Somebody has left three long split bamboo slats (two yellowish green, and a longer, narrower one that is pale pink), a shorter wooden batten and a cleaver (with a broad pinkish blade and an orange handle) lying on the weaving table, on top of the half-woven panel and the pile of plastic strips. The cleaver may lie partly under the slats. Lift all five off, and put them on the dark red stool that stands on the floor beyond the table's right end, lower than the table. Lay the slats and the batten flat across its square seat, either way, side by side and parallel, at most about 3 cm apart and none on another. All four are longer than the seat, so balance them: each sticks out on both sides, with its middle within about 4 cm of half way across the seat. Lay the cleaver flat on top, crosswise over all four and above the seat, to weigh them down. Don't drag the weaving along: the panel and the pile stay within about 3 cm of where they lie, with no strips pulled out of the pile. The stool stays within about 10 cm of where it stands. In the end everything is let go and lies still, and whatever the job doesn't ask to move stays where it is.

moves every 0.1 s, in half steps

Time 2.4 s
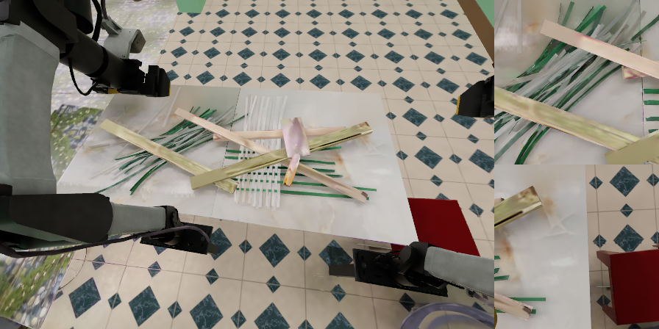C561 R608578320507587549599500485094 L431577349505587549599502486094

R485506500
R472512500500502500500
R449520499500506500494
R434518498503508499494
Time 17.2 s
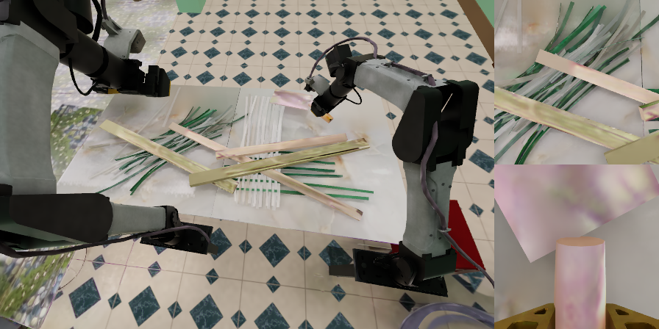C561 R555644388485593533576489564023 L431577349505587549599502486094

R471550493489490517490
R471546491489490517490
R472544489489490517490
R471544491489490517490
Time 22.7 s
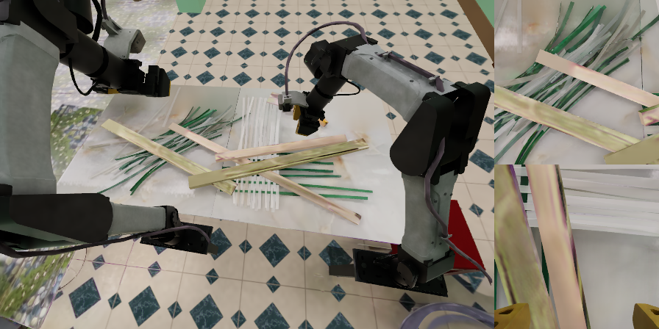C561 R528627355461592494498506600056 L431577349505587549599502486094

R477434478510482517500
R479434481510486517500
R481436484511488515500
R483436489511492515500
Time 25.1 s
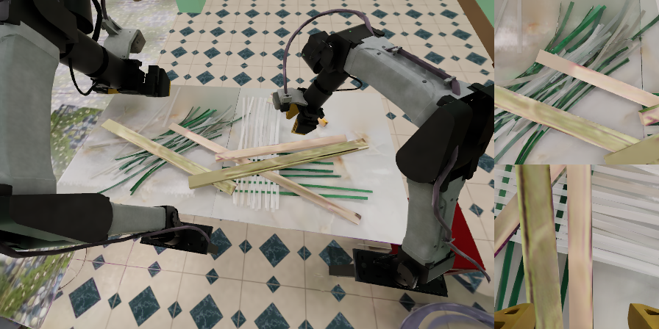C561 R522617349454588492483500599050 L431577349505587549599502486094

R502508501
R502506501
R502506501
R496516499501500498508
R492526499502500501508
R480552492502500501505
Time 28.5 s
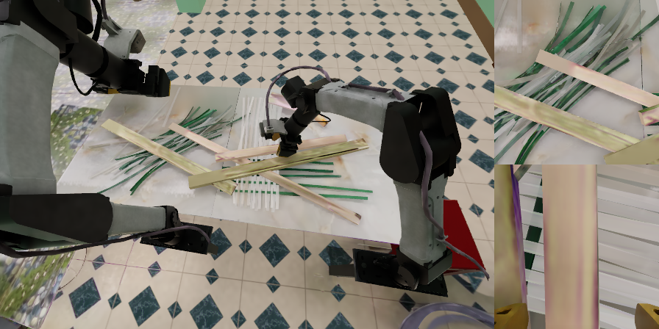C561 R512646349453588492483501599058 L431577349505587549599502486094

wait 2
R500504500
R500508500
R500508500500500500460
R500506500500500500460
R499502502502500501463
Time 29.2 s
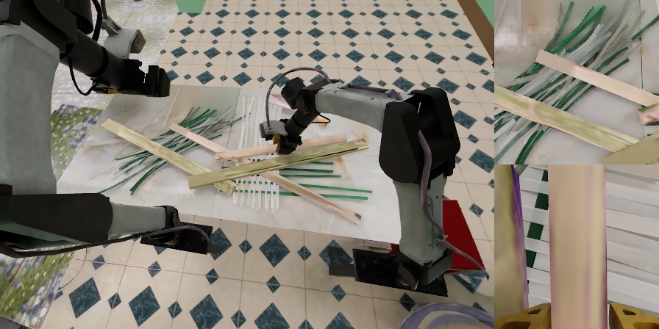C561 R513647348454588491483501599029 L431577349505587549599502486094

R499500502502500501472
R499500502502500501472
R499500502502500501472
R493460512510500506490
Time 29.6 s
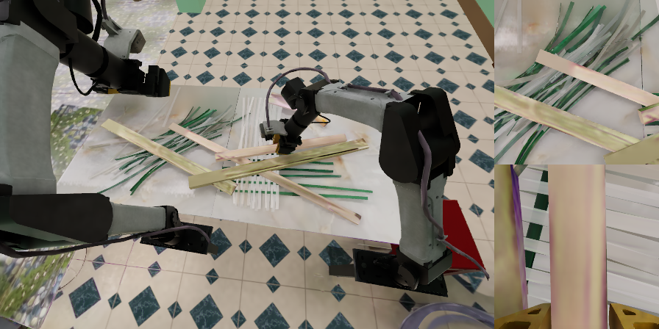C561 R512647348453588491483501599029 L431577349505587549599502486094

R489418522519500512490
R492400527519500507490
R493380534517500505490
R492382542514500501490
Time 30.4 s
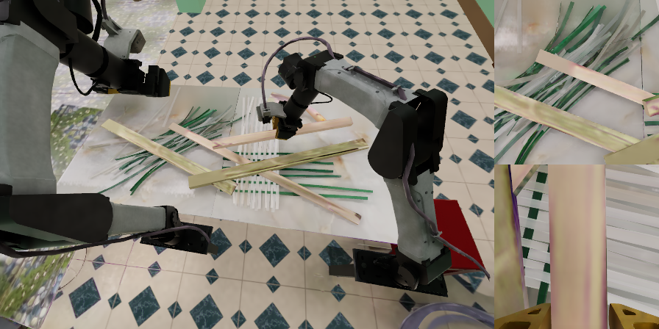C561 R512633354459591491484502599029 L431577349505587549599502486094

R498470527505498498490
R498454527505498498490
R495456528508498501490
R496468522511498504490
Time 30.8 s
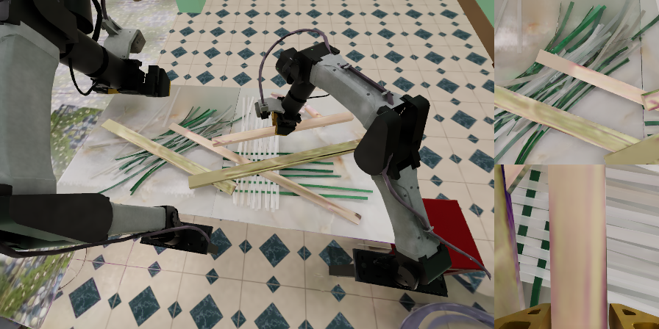C561 R512631356462592490484504599029 L431577349505587549599502486094

R499476514509498506490
R498476510507498505490
R498476510507498505490
R498476510507498505490
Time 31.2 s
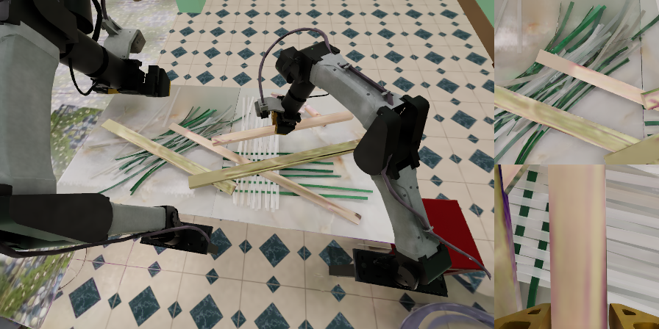C561 R512631357461592491484503599029 L431577349505587549599502486094

R499478508505498504490
R500484504
R499492502
hold
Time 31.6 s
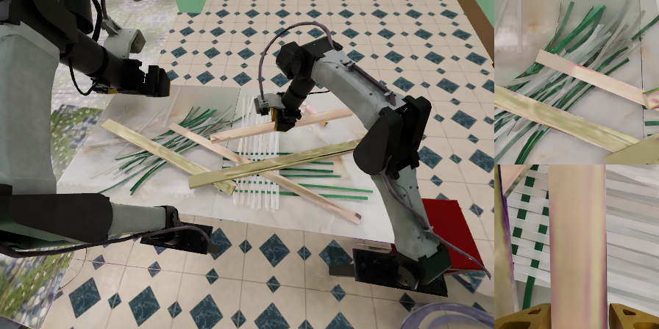C561 R511628358460591493483500598029 L431577349505587549599502486094

hold
hold
hold
hold
hold
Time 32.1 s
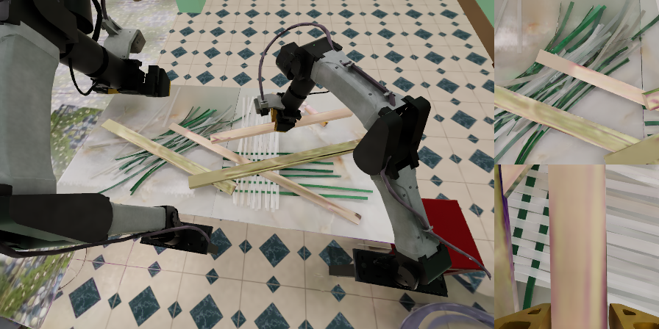C561 R511628357460591492482500598029 L431577349505587549599502486094

hold
R506500502500502500490
R525502514500508500490
R553504529500516500490
R590506549500524500490
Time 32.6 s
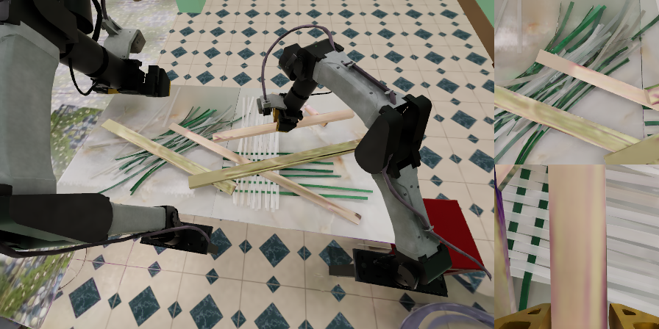C561 R515631360460591492486502599029 L431577349505587549599502486094

R627498561502534501490
R654488567504540501490
R680476562506546502490
R700466555509552504490
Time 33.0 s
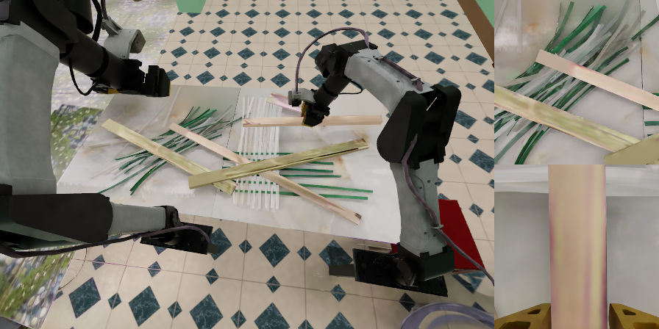C561 R541637370460591499509505599029 L431577349505587549599502486094

R718464541510556502490
R735470520508560501490
R744478497508562501490
R749486469506566502490
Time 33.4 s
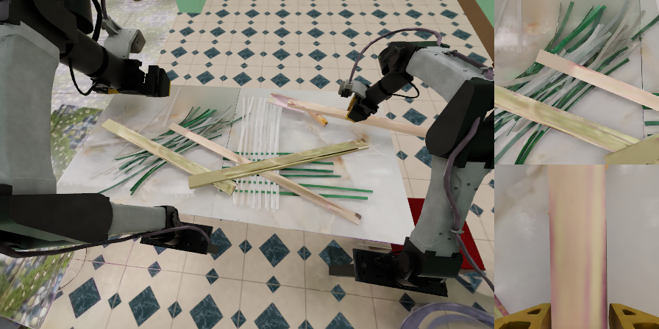C561 R582638374461591514541504591029 L431577349505587549599502486094

R749488441506568502490
R740488416506570500490
R723490392506570500490
R703490372506568500490
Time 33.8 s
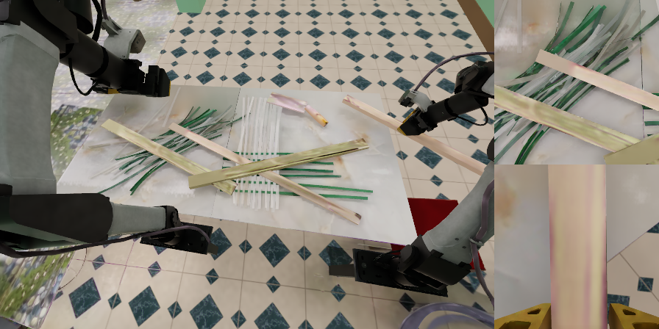C561 R624642359469591528574504567029 L431577349505587549599502486094

R681494357506568500490
R658498345507566498490
R632498339505564498490
R604498339504560500490
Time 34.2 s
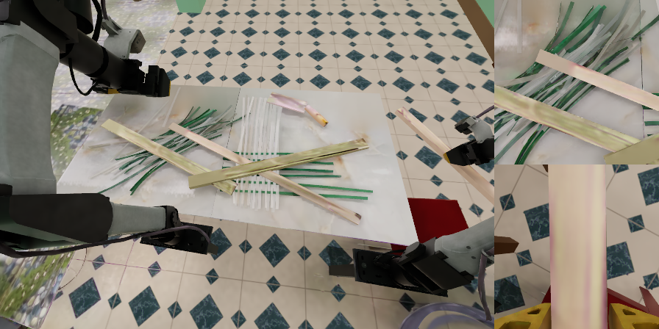C561 R650646336480590538592504539029 L431577349505587549599502486094

R582498347505556498490
R562498359505550498490
R542498372505546498490
R528496391505540498490
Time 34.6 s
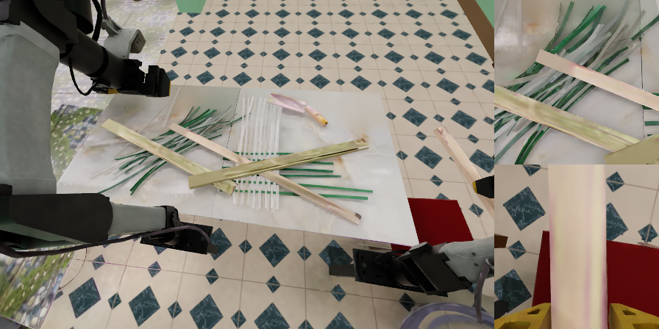C561 R663650308492590543600505508029 L431577349505587549599502486094

R516494412503532497490
R510490435504526495490
R505486461504518495490
R501484481504510495490
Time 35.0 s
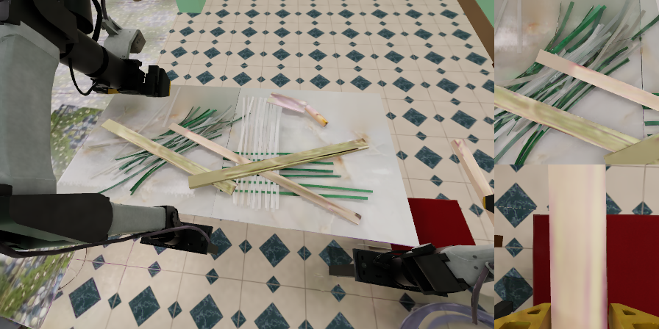C561 R665651298497590544600505496029 L431577349505587549599502486094

R498482493502506494490
R499482497502506494490
R499482497502506494490
R500482496502504494490
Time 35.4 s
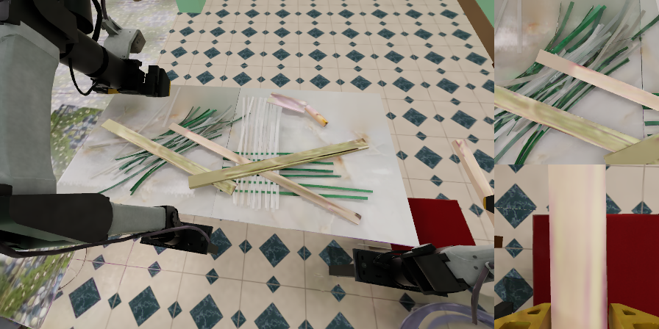C561 R665651298498590544600505495029 L431577349505587549599502486094

R497482497502504494490
R499484497501504496490
R501492498
hold
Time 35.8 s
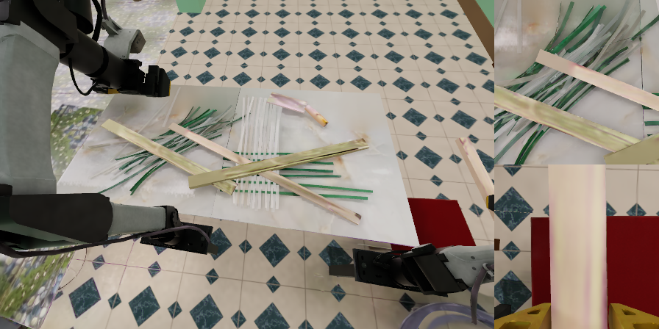C561 R665649298500589545600503494029 L431577349505587549599502486094

hold
hold
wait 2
R496514499
R494526500501500498490
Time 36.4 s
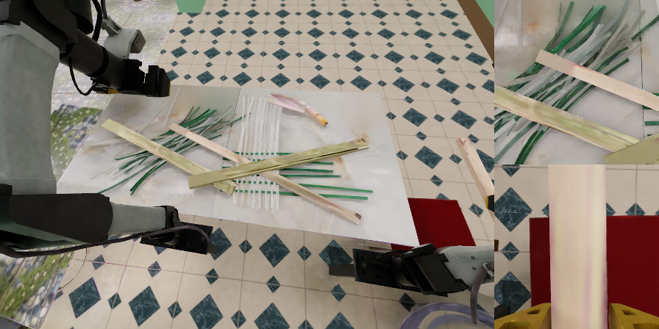C561 R665650298501589545600502493029 L431577349505587549599502486094

R481552499
R474572500
R468576500498500506490
R463588501496498509490
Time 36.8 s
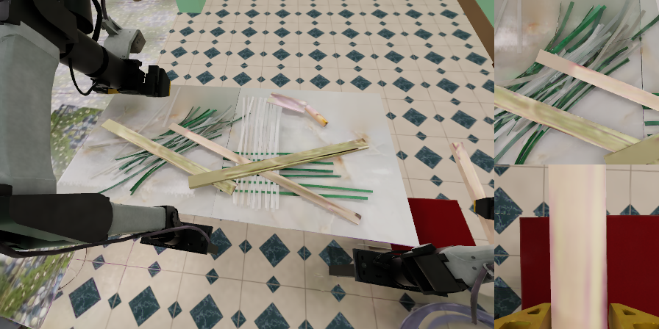C561 R664658297506588547600497492029 L431577349505587549599502486094

R459598501496498511490
R456602502496498511490
R452602502496498511490
R449602504496498511490
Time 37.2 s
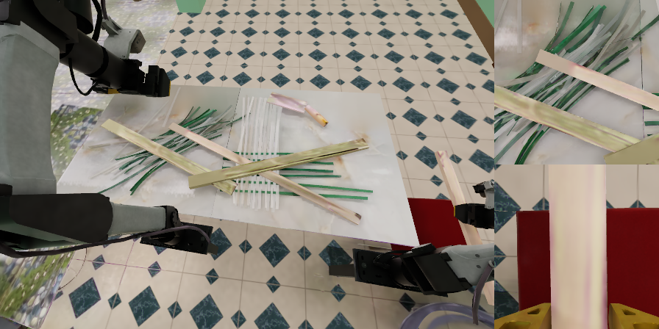C561 R660671297507588547600497492029 L431577349505587549599502486094

R450602502495498513490
R448602501495498513490
R448602501496498511490
R448600501494496510490
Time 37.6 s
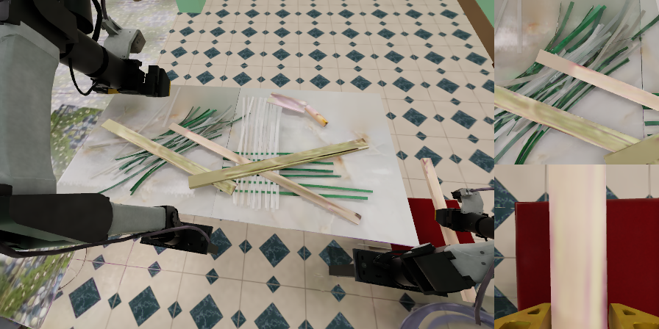C561 R656685298507588548600497491029 L431577349505587549599502486094

R446602500493496512490
R449604499494498510490
R450602495494498510490
R455596495493498512490
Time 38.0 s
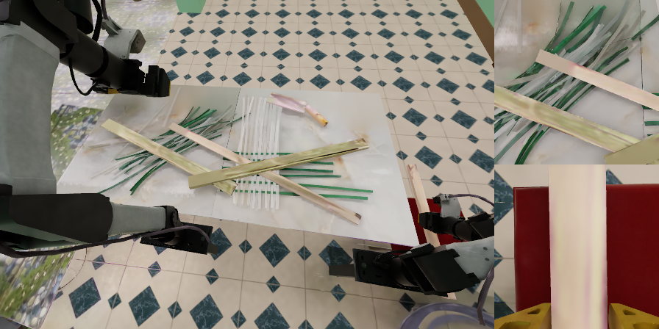C561 R652699298505588548600498492029 L431577349505587549599502486094

R461584495494498510490
R477570499495498507490
R490558505
R494550504
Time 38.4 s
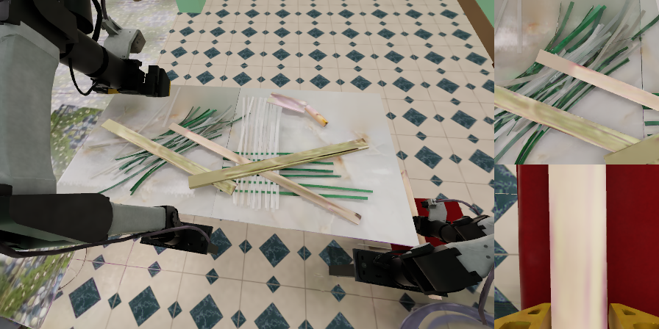C561 R649708297503588547600501491029 L431577349505587549599502486094

R492544503
R488540502495496502490
R490538503495496502490
R490538503497496503490
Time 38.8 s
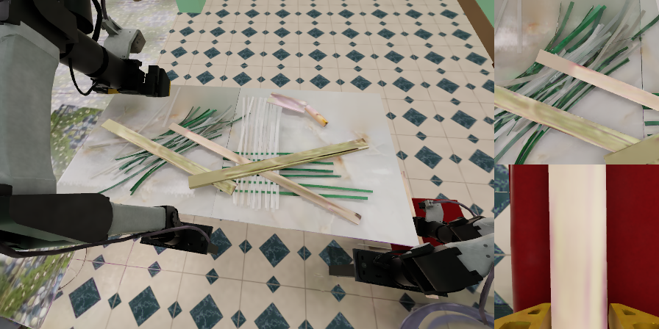C561 R649711297503588547600501491029 L431577349505587549599502486094

R490538503
R488538502
R488532502
R488526502
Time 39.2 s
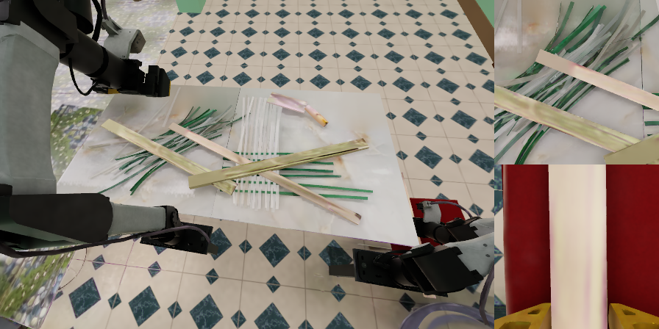C561 R649713297503588547600501491029 L431577349505587549599502486094

R488522502
R490522503
R488522502
R488522502
R487516501
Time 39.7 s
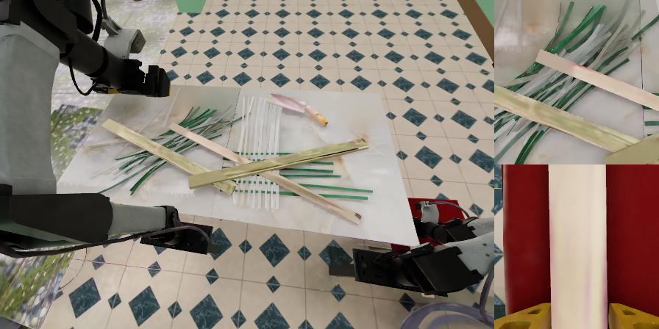C561 R648715297502588547600502492029 L431577349505587549599502486094

R494510500
R500504500
hold
hold
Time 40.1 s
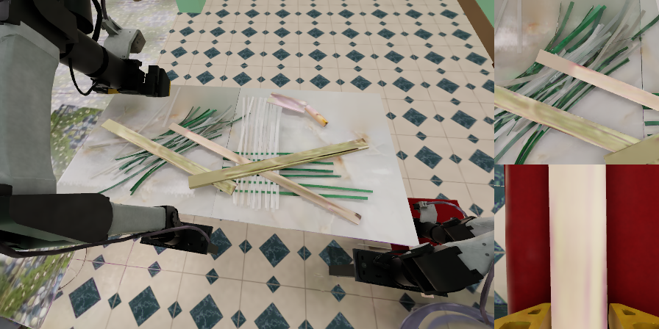C561 R647716297502589546600502492029 L431577349505587549599502486094

hold
hold
R500500500500500500514
R500500500500500500507
R500500500500500500505
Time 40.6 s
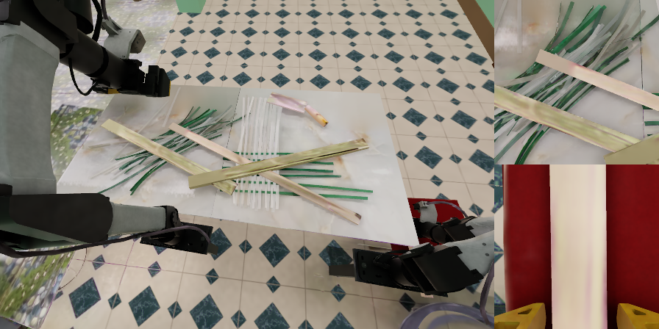C561 R648716298502589546600502492037 L431577349505587549599502486094

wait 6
R506494502501500498500
R515486506501500496500
R522468509503500493500
R530450512504500489500
R528422511504500491500
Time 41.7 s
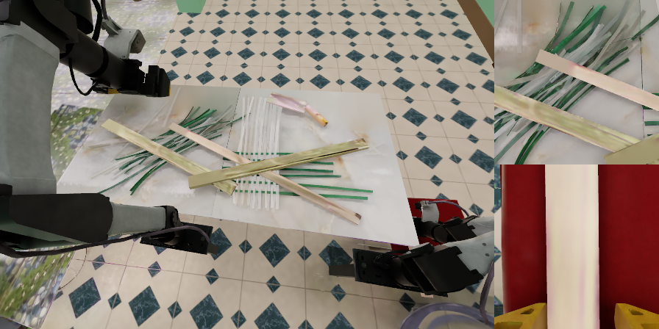C561 R649713298503589546600500492036 L431577349505587549599502486094

R520404508503500493500
R508386507501498492504
R496378505499496491500
R485372505495494490517
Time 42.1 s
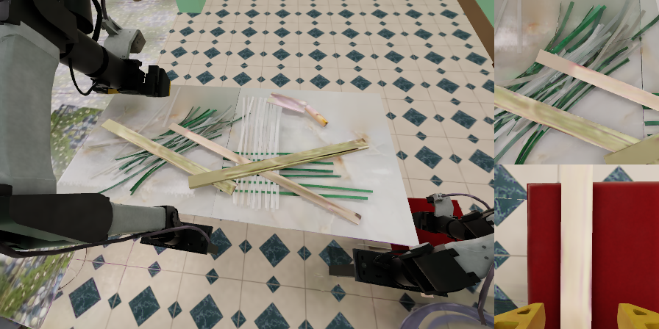C561 R649697299504588547600499494043 L431577349505587549599502486094

R485374505494492487515
R481376505493490486521
R480380503493490486515
R478380502493490484518
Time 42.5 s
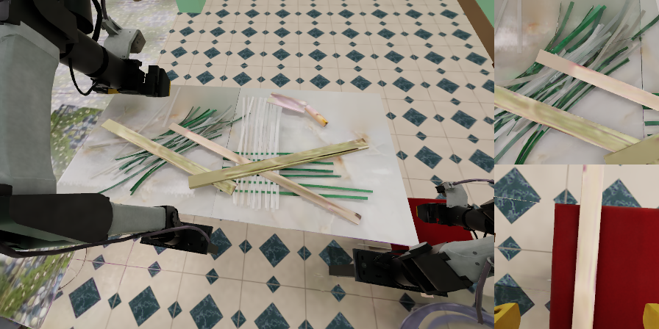C561 R644676301504590544600495500070 L431577349505587549599502486094

R478382500493490484512
R477384499491490484506
R477384499492490482500
R484388502495492481500
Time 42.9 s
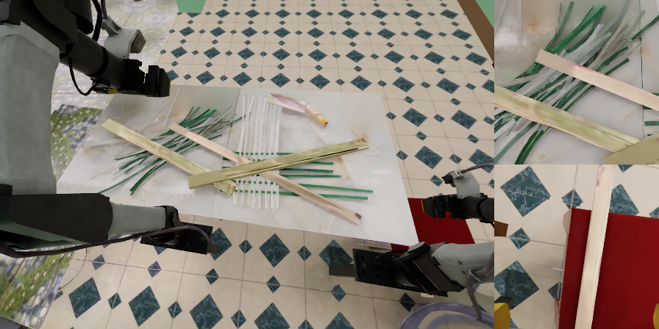C561 R637659301504592540599492507079 L431577349505587549599502486094

R491388505495492481500
R503406508498496482500
R510426508500498483500
R512454503501500487500
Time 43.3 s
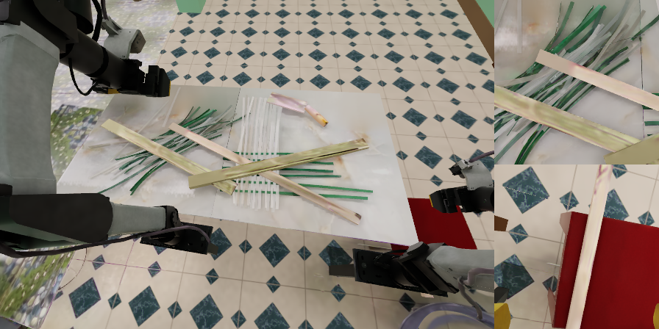C561 R635647302508592539598487512079 L431577349505587549599502486094

R511472500499502491500
R513478501501502492500
R512478503501502492500
R512478503501502492500
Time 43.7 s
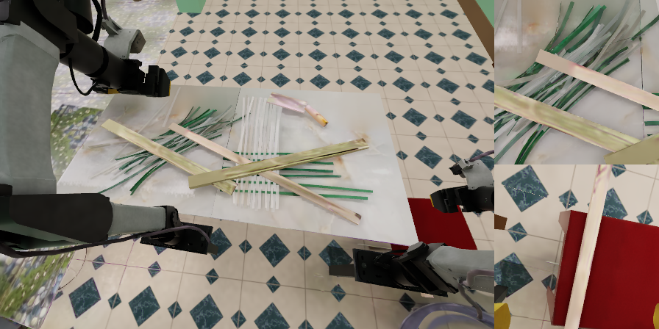C561 R635646302508592538598486512079 L431577349505587549599502486094

R512478503501502492500
R510482502502502494500
R506488500
R503496499
